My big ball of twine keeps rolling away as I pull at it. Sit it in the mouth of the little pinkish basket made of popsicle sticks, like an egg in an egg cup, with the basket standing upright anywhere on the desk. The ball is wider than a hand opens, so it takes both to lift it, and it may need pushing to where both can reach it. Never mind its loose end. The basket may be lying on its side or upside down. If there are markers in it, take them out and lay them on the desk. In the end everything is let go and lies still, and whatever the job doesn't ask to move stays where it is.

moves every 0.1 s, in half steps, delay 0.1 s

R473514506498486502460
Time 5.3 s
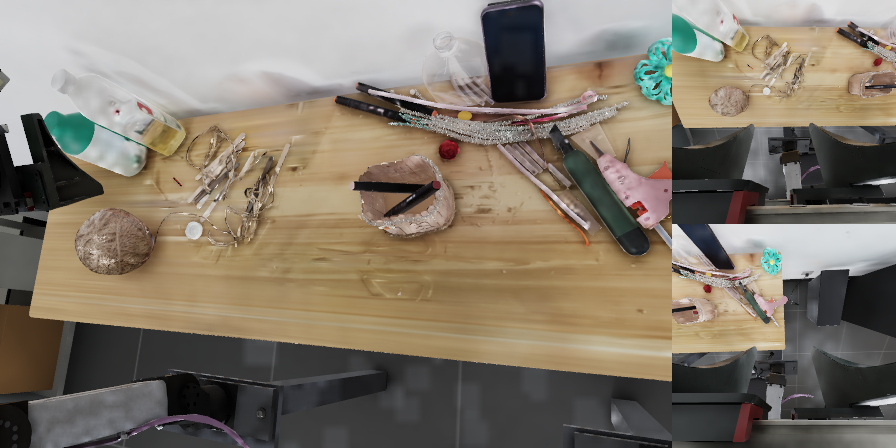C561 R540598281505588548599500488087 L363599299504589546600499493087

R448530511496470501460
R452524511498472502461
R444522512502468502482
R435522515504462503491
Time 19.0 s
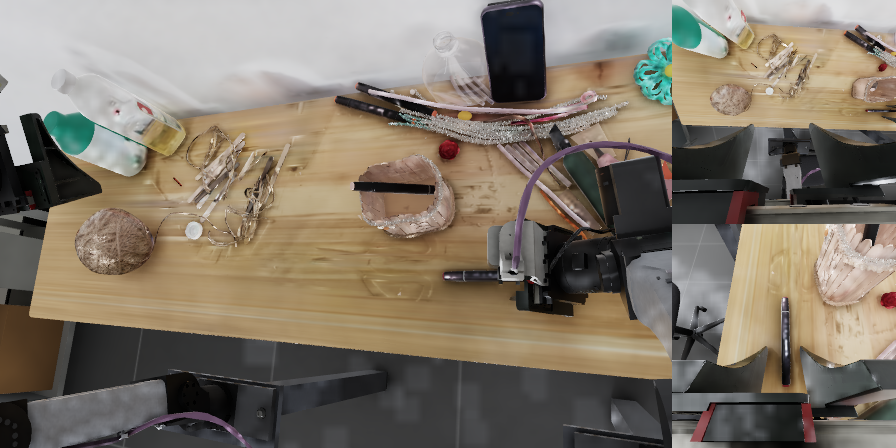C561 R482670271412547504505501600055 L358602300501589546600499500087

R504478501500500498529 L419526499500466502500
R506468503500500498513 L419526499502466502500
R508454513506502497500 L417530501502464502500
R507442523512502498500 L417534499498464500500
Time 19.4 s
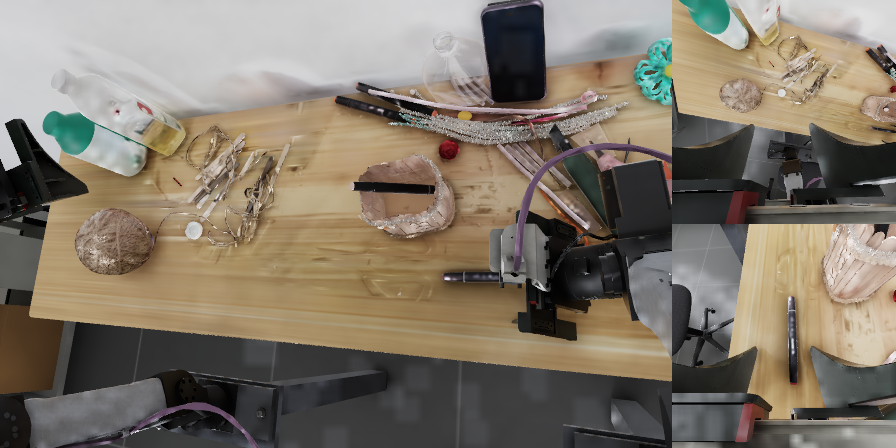C561 R483669267412547501505508600086 L345607301493589546599499517087

R508436529515504496500 L417534499498462500500
R508436529515504494500 L415540502496462499500
R509436525513506492500 L415544500494462499500
R511438524511506491500 L415544500494462499500
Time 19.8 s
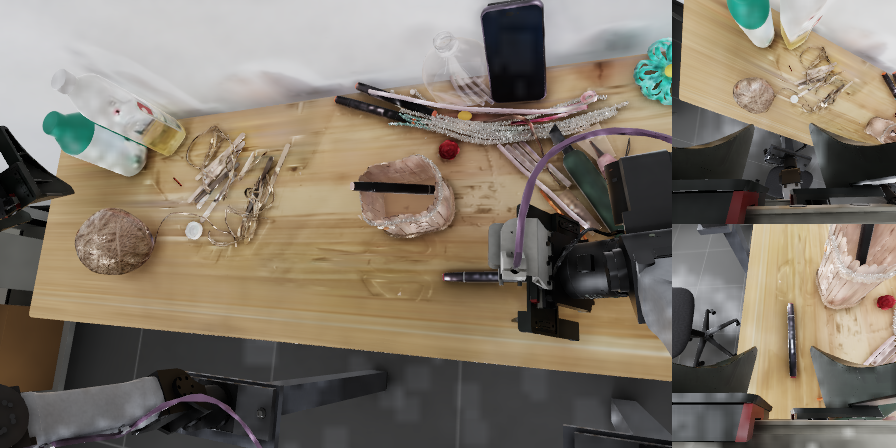C561 R484662268412548503506506600086 L332611301485588544594499535087

R509454523509506493500 L417544499494460499500
R507470523507504495500 L417546499494460497500
R505480519505504495500 L422544497494462497500
R506482517505504495500 L424548497493460495500
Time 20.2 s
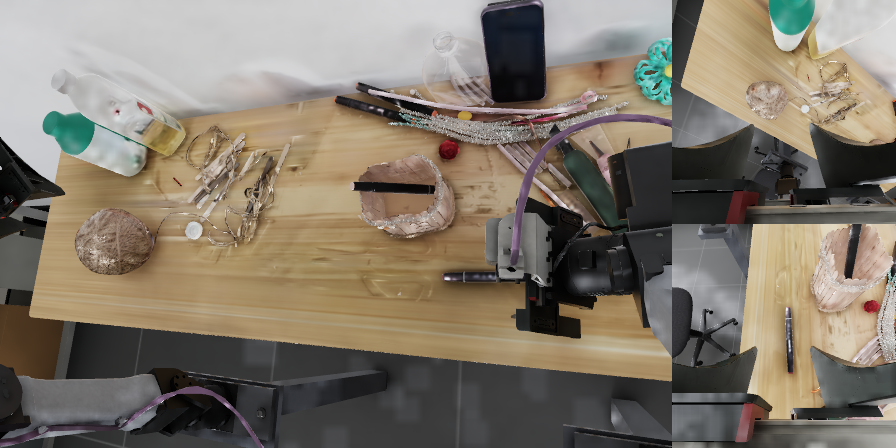C561 R484657269413549504507504600086 L319618302477589539586499551087

R506482517507504495500 L421548499493458493500
R504482517507504495500 L427540502495460495500
R502484514506502497500 L423534505495460495500
R501490508 L420528509496458497500
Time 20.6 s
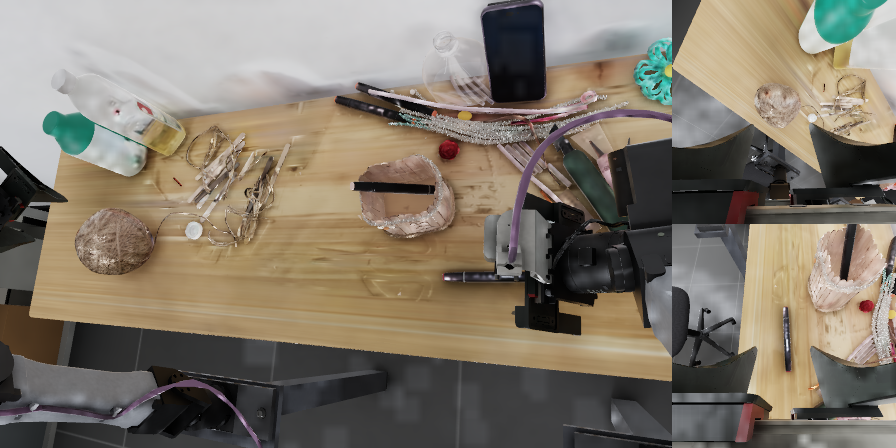C561 R485656270414550506509502600086 L308628301476593529575499566087

R501496504 L428524506496462497500
L433536501493460495500
L433542503491460493500
L439536502493464493500
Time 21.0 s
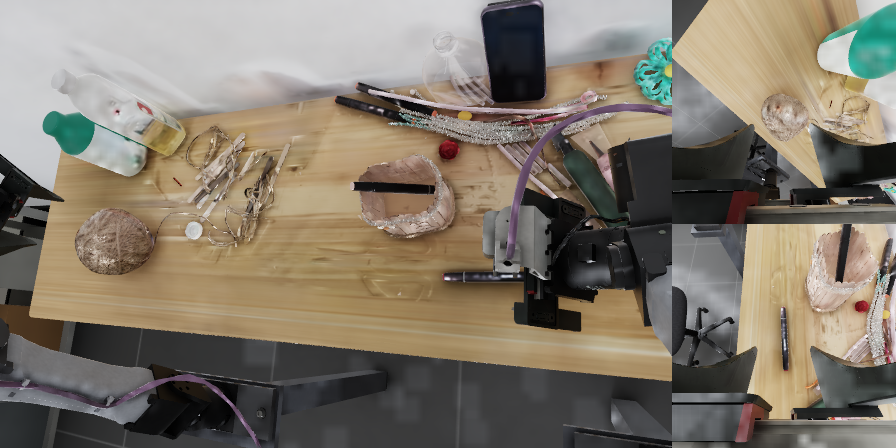C561 R485655271414550507509502600086 L298634303476595520562499579087

L452550499491466489500
L462558499492466487500
L465562501492468487500
L476562497492474487500
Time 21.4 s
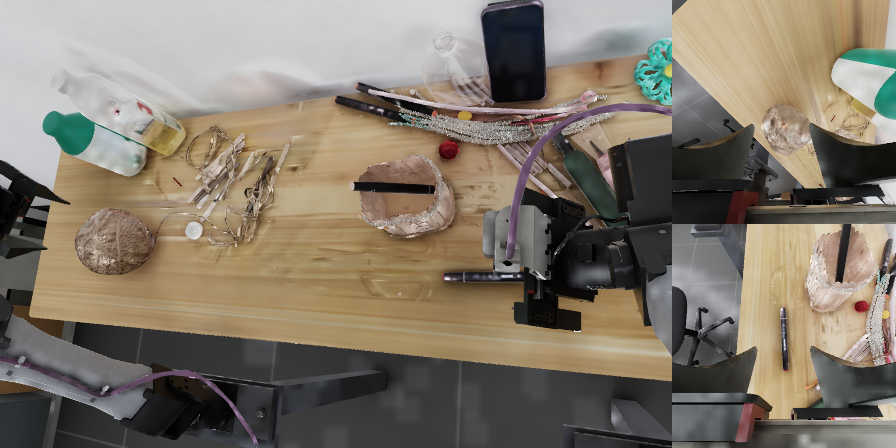C561 R485655271414550507509502600086 L292644303481598511549500587087

L484550498493480489500
L490538499495484491500
L492530501497486492500
L492526501499488494500
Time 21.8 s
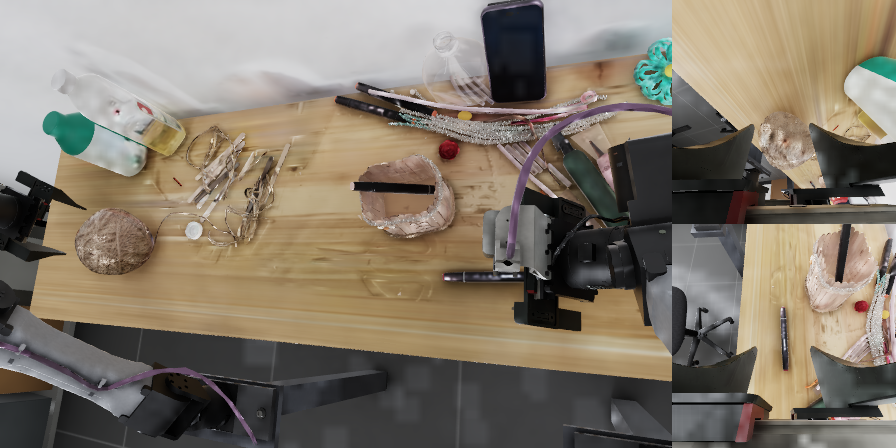C561 R485655271414550507509502600086 L292653302487599505542501591087

L492520501499490494500
L492518501499490494500
L492520501499492494500
L492520503501492496500
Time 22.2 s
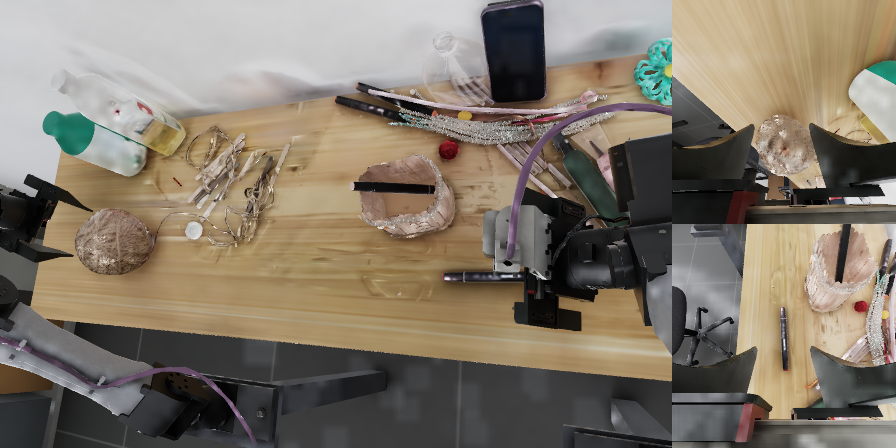C561 R485655271414550507509501600086 L292657302490599502539502592087

L492518503501492494500
L494514501501492494500
L494512501501492496500
L492506501502494498500
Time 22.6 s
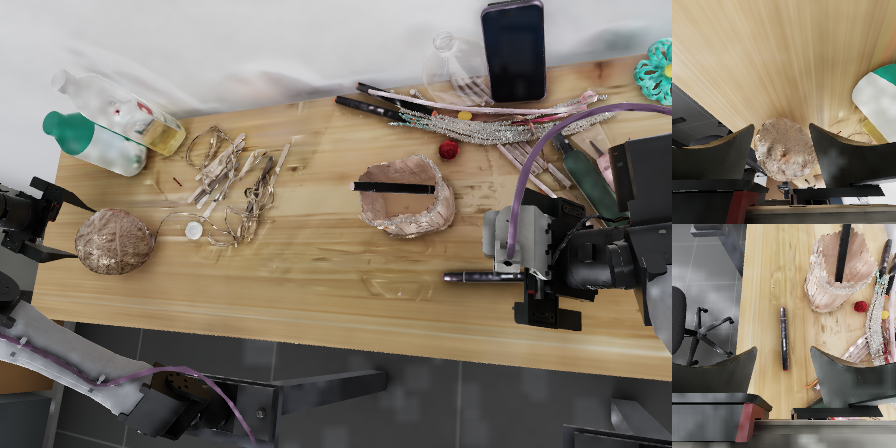C561 R485655271414550507509501600086 L292659302492600501538502592087

L494502501
L494502501
L494502501
L494502501
L494502501
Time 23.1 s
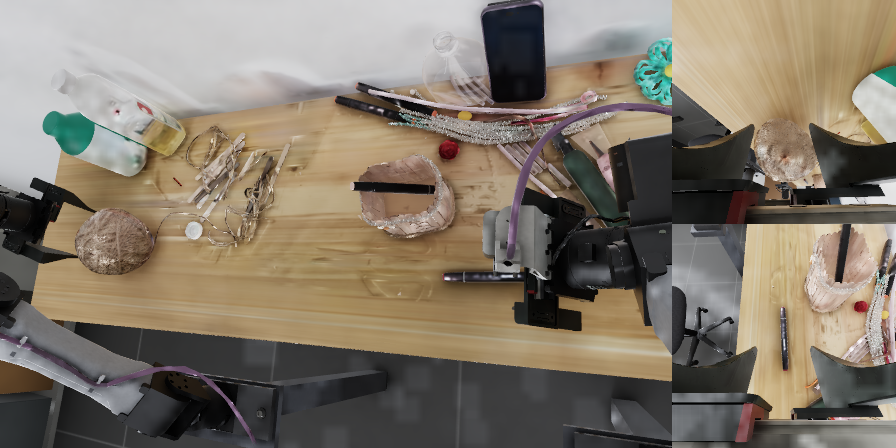C561 R485655271414550507509501600086 L292659302492600501537502593087

L496500501
hold
hold
hold
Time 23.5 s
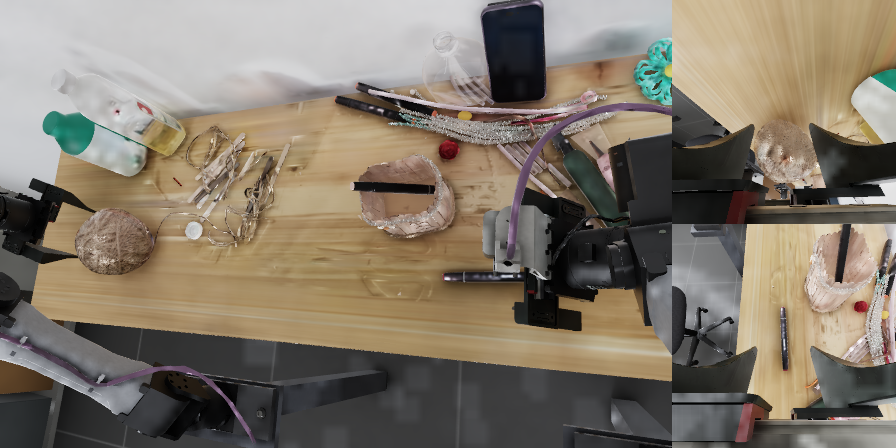C561 R485655271414550507509501600086 L291660302492600502536501593087

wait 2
L519508493
L538516485
L567518471
L583496467
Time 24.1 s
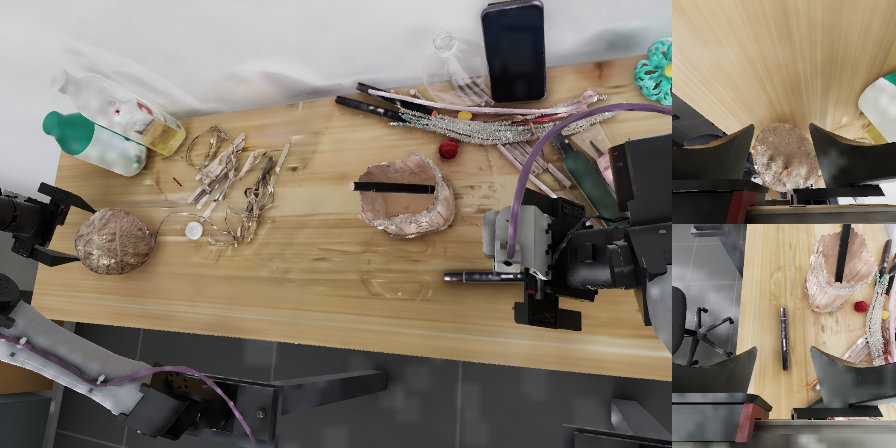C561 R485655271414550507509501600086 L293665300494600500535502594087

L559472484505500507500
L565468485505500507500
L572478480503498505500
L564482479
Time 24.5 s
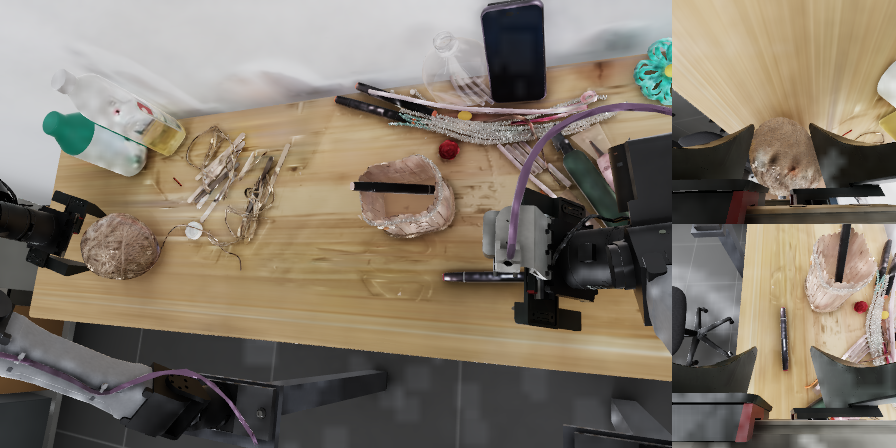C561 R485655271414550507509501600086 L303665296494600501534501594087

L568484479
L574486476503500506500
L564486477
L568486479
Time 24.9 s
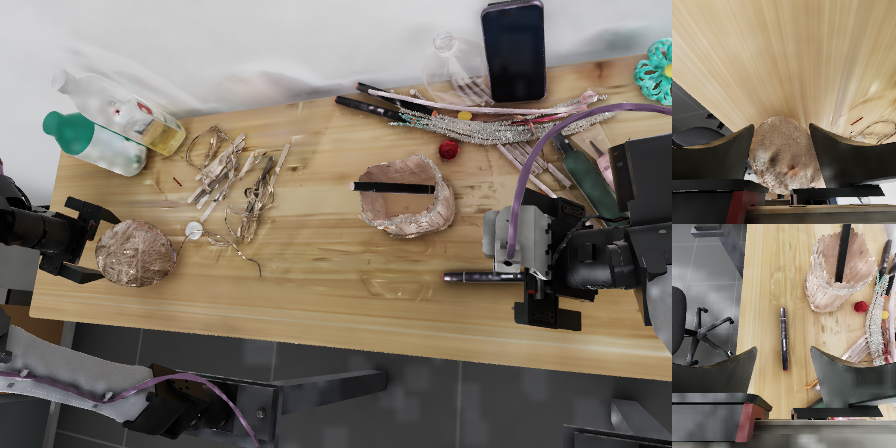C561 R485655271414550507509501600086 L313664292495600500533501594087

L572488478503498505500
L564490479
L568490479
L574492478
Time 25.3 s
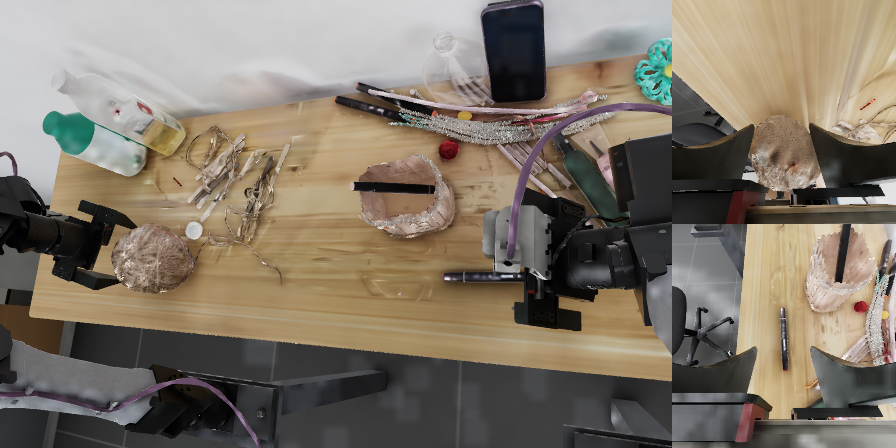C561 R485655271414550507509501600086 L322664289494600501532501595087

L564492479
L567492481
L573494480501498504500
L563496481
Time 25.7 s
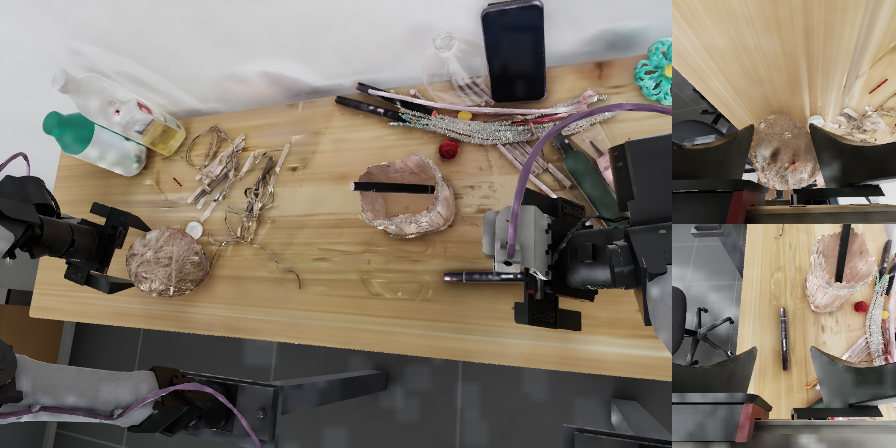C561 R485655271414550507509501600086 L332663287495600501532501595087

L563496483
L572496480
L561498480
L565498481499496504500
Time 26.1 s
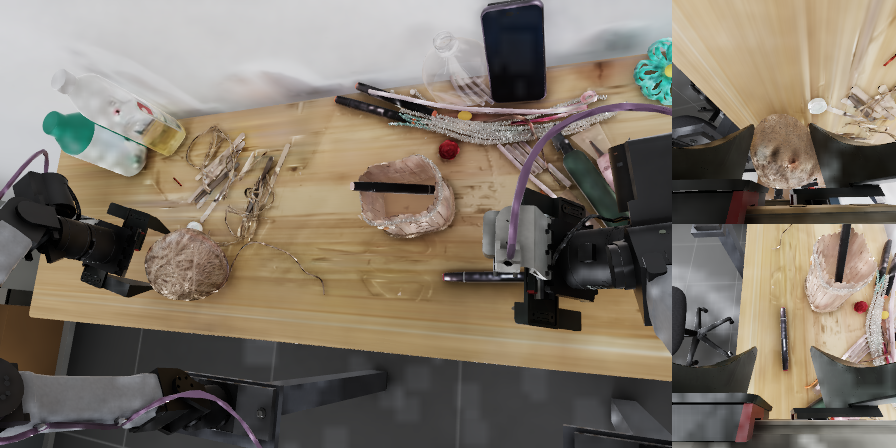C561 R485655271414550507509501600086 L343663286495600501533501594087

L572498478499494504500
L559500480
L564500477
L572500474
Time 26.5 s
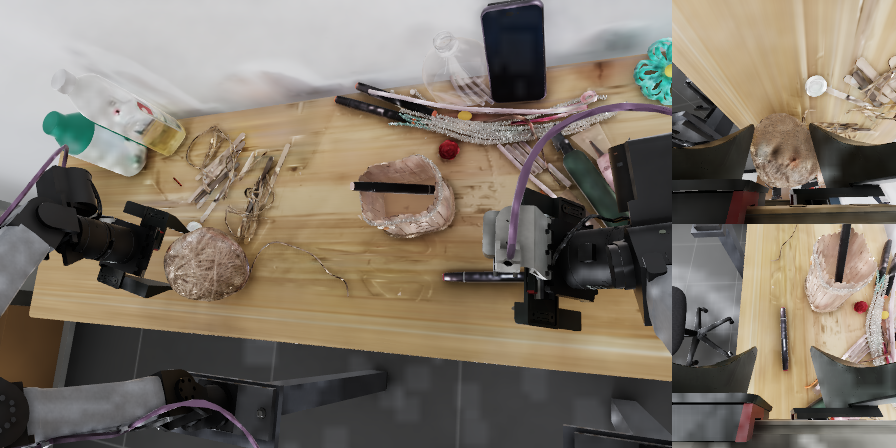C561 R485655271414550507509501600086 L352662285494600502532500595087

L560500476
L560500474
L568502473
L558502474
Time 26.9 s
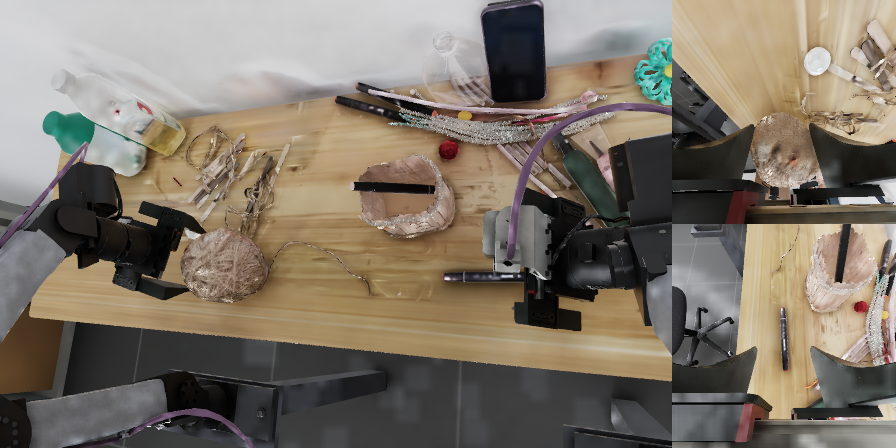C561 R485655271414550507509501600086 L362662284493600502532500595087

L560504474500494502500
L568504473500494502500
L556504474
L556504474500494500500
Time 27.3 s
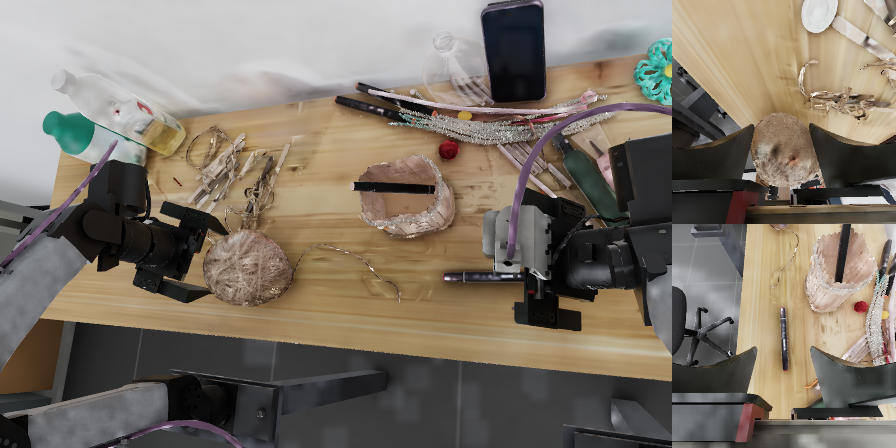C561 R485655271414550507509501600086 L373662282494600501532501595087

L564504473500492500500
L554502473
L556502472500494502500
L567502471500494502500
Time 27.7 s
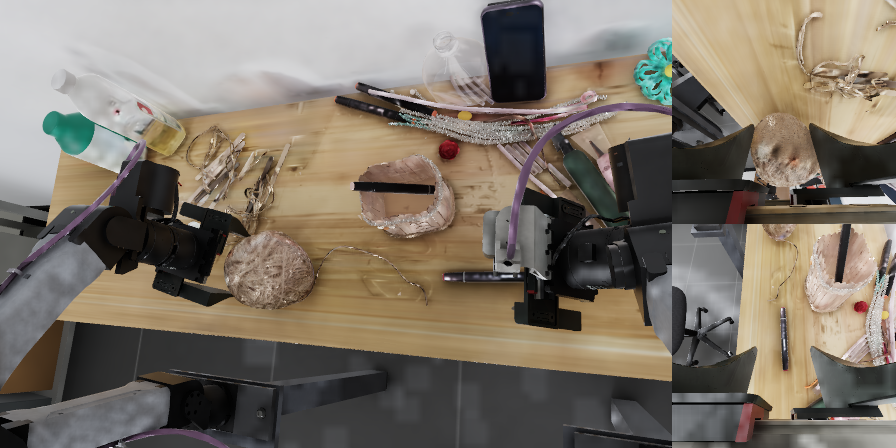C561 R485655271414550507509501600086 L383662281494600501531501595087

L552502475
L549502479502492502500
L549504481500494502500
L553502481
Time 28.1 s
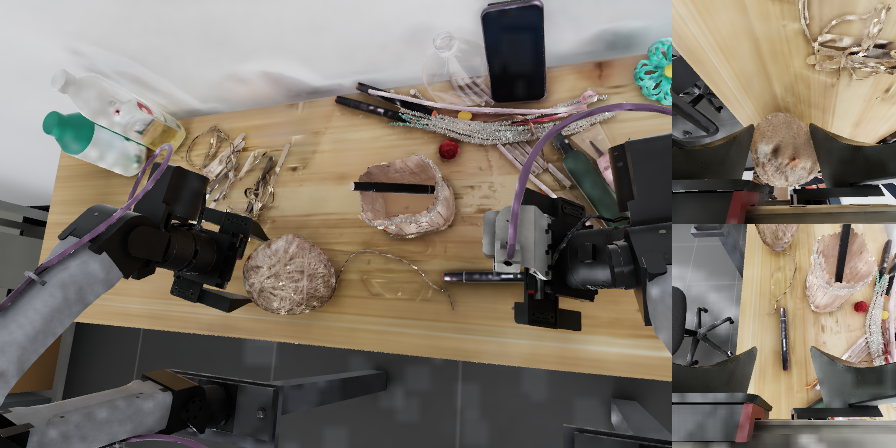C561 R485655271414550507509501600086 L392662278494600501531501595087

L546502486
L540498491
L535498493502496498500
L523498493
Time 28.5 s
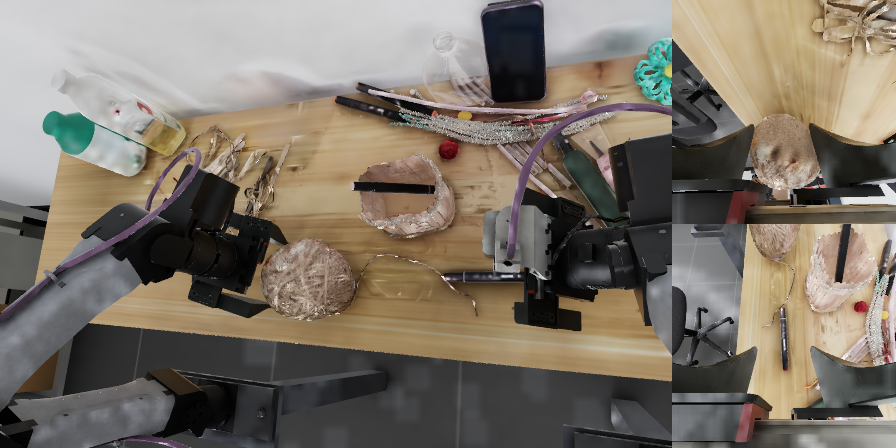C561 R485655271414550507509501600086 L399663276493600500530502595087

L521498495
L523498495
L525498495
L525498493
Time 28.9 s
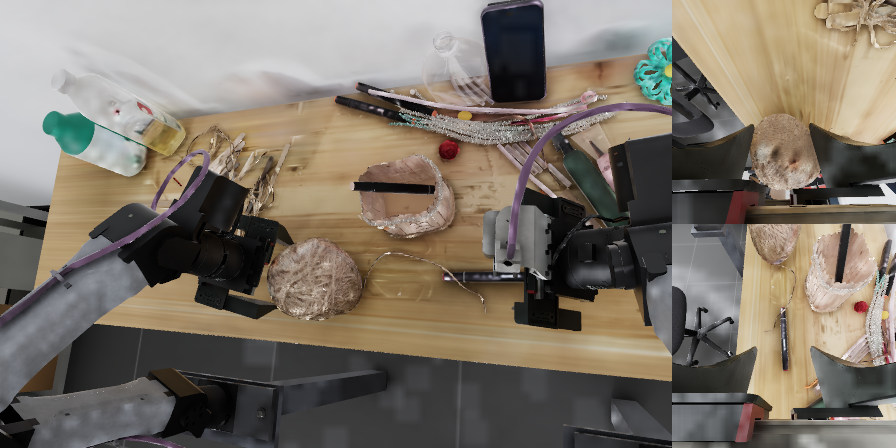C561 R485655271414550507509501600086 L402663276493600500528502596087

L523498493
L521498495
L515498496
L510496497
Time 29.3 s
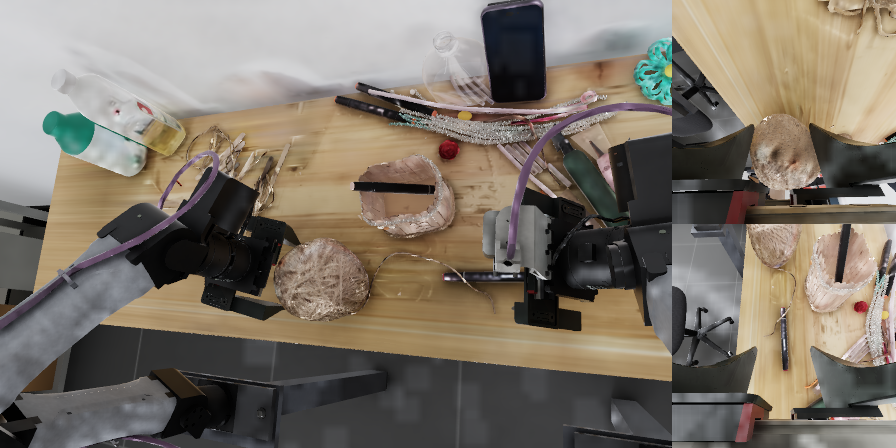C561 R485655271414550507509501600086 L404663275493600500528502596087

L508496497
L508496497
L507496495
L507496495
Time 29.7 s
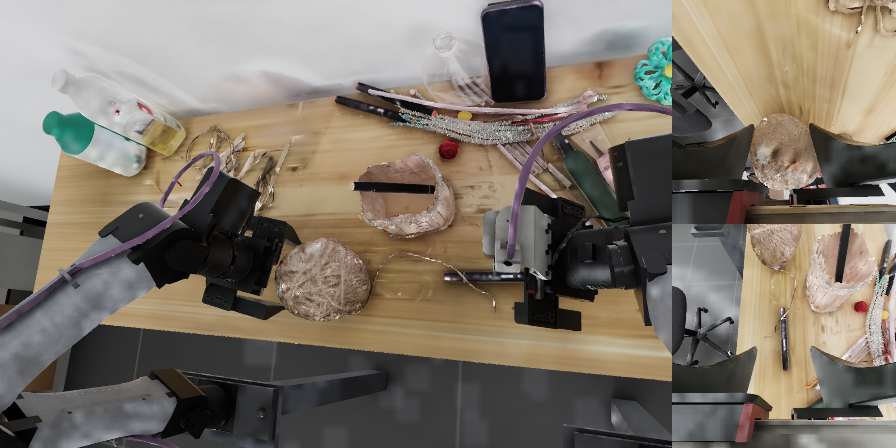C561 R485655271414550507509501600086 L405663275493600500528502596087

L505496497
L502498498
hold
hold
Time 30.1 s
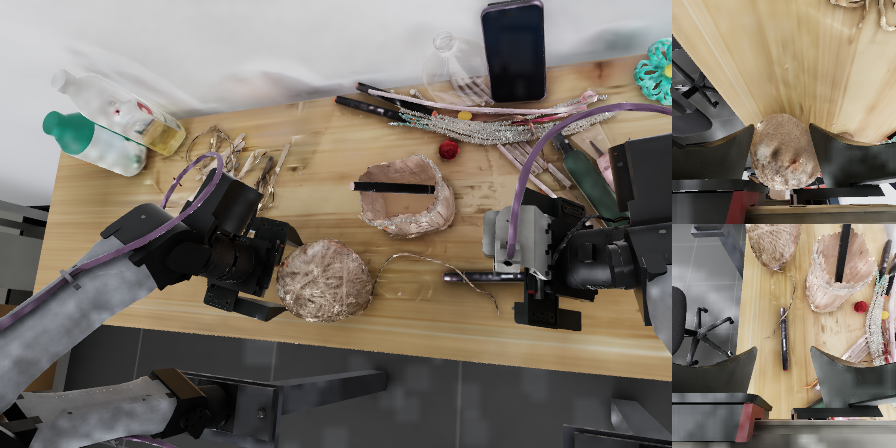C561 R485655271414550507509501600086 L405663275493600500528502596087

hold
L477470509502510500500
L453444520502520502500
L458424526504536503500
L473422531506548501500
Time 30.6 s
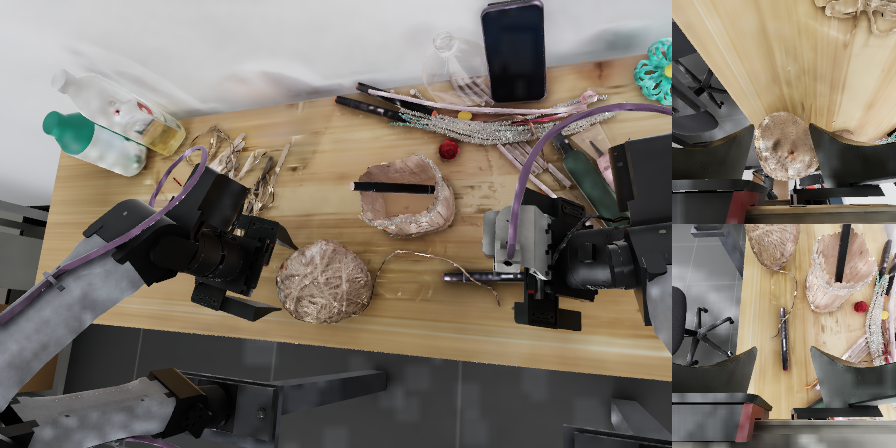C561 R485655271414550507509501600086 L402657275493600499532503595087

L486434524503556505500
L489444521503558506500
L493458521503558508500
L497472522500558512500
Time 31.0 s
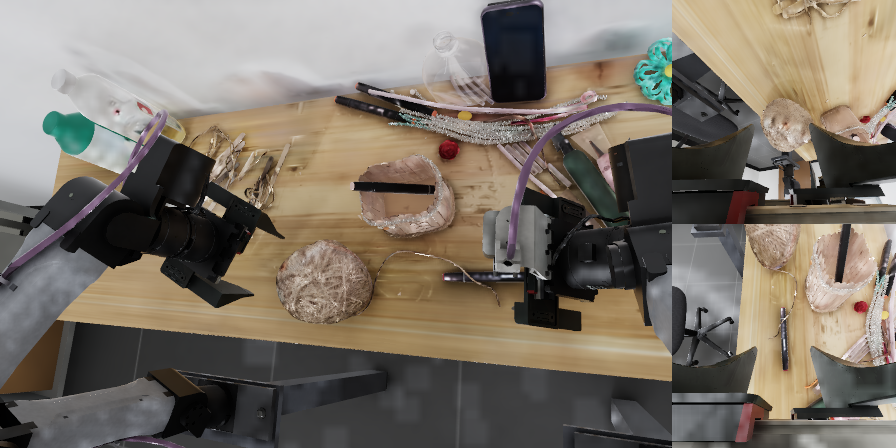C561 R485655271414550507509501600086 L403645279495600504555499583087

L501482520498558514500
L505486519498560514500
L509490519500560512500
L509492519500558512500
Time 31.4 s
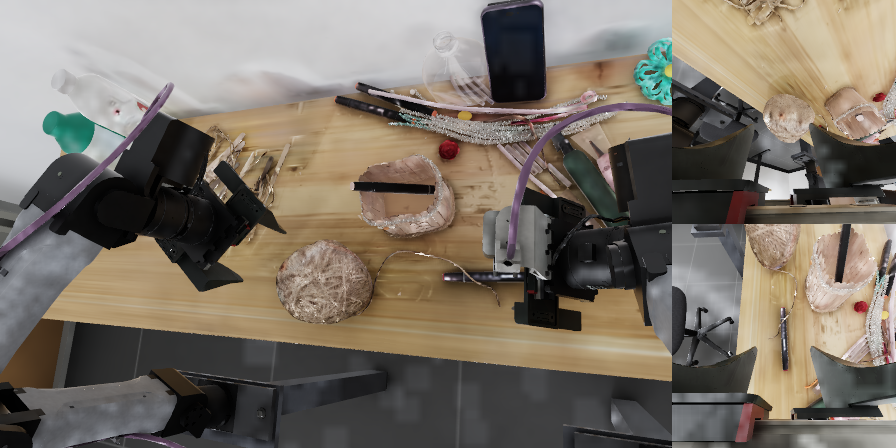C561 R485655271414550507509501600086 L405640282494600506576500565087

L509494519500558514500
L511496520500558514500
L513496522500558514500
L513496522500558514500
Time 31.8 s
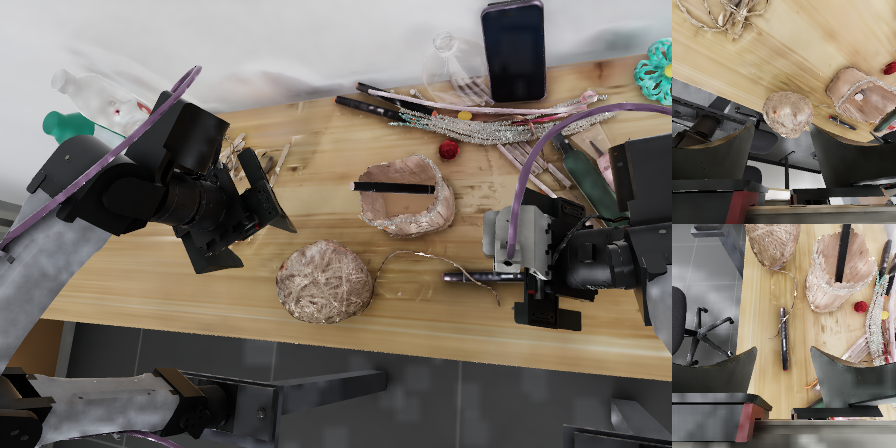C561 R485655271414550507509501600086 L410637284495599509591501541087

L513498524500558514500
L513500522500558514500
L513502522500558514500
L515502522500558514500
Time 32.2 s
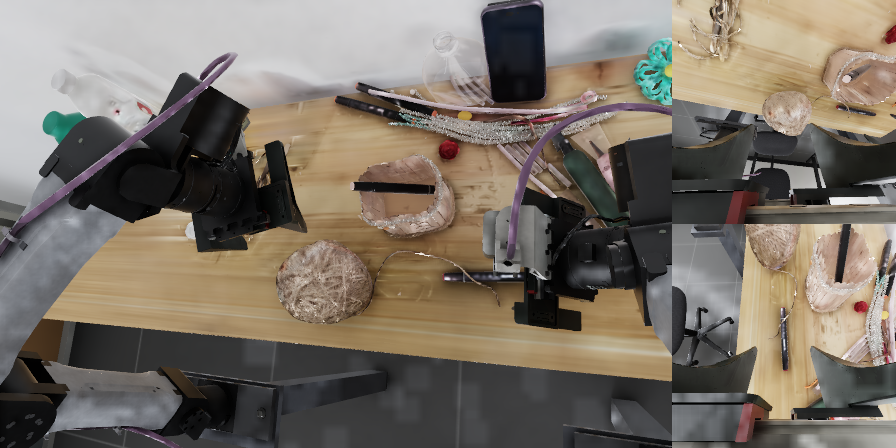C561 R485655271414550507509501600086 L414635287495599512599503514087

L515502524500558514500
L517504525500558514500
L517506523500556514500
L519508523502556514500
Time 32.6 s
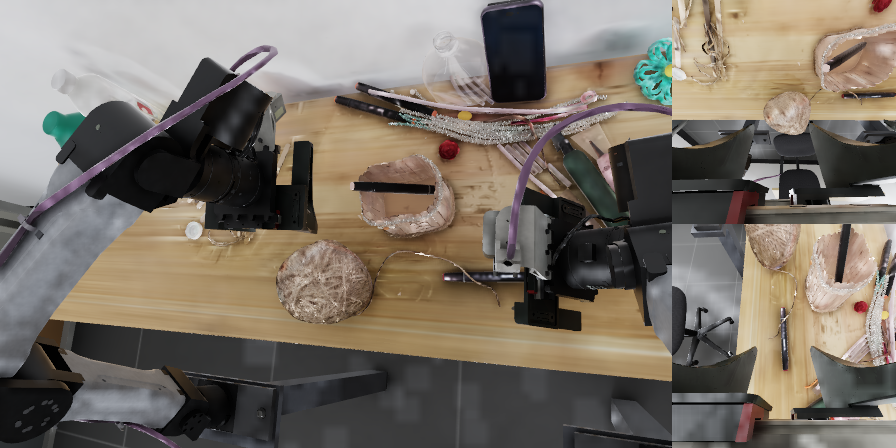C561 R485655271414550507509501600086 L419634289497599514599505486087

L519510523502558514500
L519510525502558514500
L521512525500558514500
L521512523500558514500
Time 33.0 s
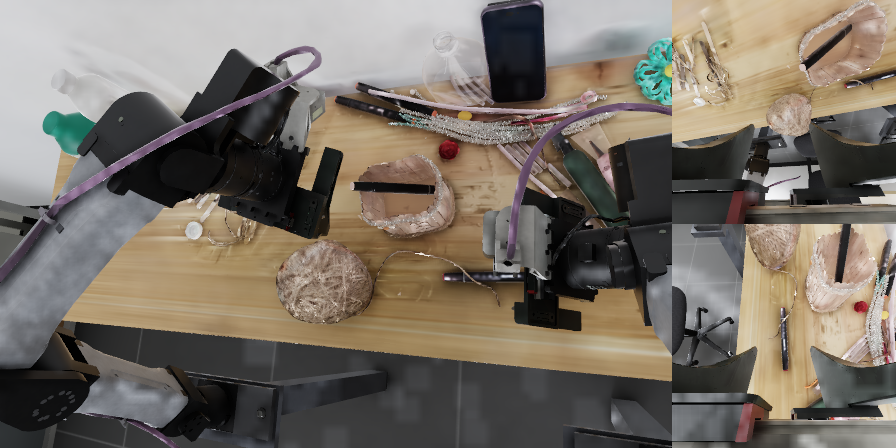C561 R485655271414550507509501600086 L425633291499599516591508459087

L523514523500558514500
L525514522500558512500
L525516524500558512500
L527516522500558512500
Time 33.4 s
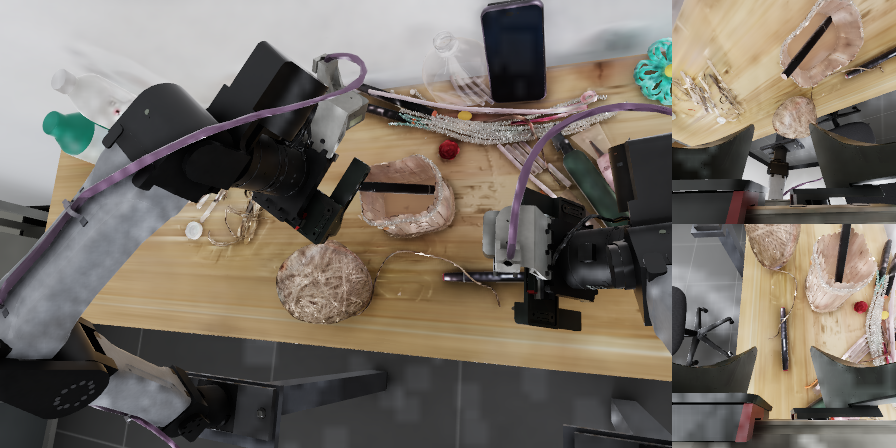C561 R485655271414550507509501600086 L430633293500599517575511435087

L527518522500558512500
L527520520500558512500
L527522520498558512500
L527524520498558512500
